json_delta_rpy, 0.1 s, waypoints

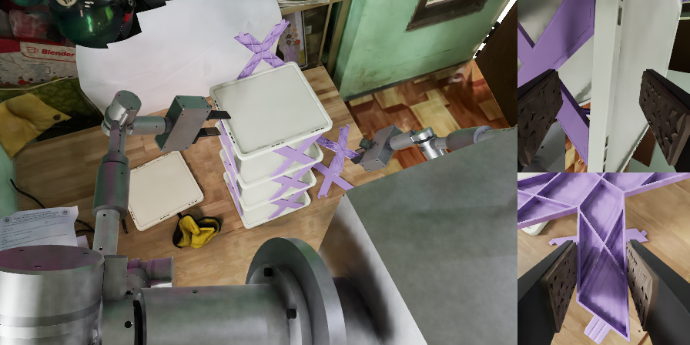R 540 -315 203, 39 29 -87, 62 -79 1, 31. L 621 136 526, 15 -81 -57, 9 -57 82, 52. Base. Camera 7 262 1408, 44 -17 -88, -36 -93 0

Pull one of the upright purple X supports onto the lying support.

{"right": {"position": {"x": 3.1, "y": -0.2, "z": -7.4}, "rotation": {"roll": 1.3, "pitch": 0.4, "yaw": -1.0}, "grip": 0.00}, "left": {"position": {"x": -1.1, "y": -0.1, "z": 5.1}, "rotation": {"roll": 0.5, "pitch": 0.3, "yaw": 0.1}, "grip": 0.15}}
